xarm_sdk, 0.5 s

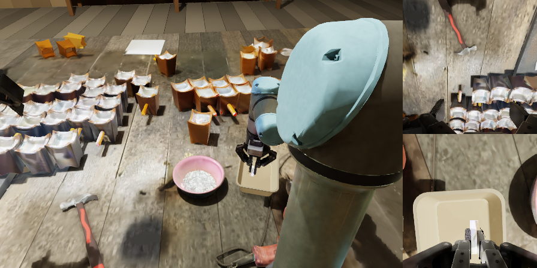R 472 -249 71, 0 0 -100, 41 91 0, 11. L 375 357 415, 45 -1 -89, 1 100 0, 87. Camera -122 3 713, 78 -10 -62, -13 -99 0
right.set_servo_cartesian([472.3, -248.9, 71.3, -180.0, 0.1, 155.6])
right.set_gripper_position(104)
left.set_servo_cartesian([374.5, 356.8, 415.1, -179.7, 26.7, 179.8])
left.set_gripper_position(847)

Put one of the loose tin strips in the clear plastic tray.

right.set_servo_cartesian([472.1, -249.0, 42.2, -179.9, 0.0, 155.7])
right.set_gripper_position(0)
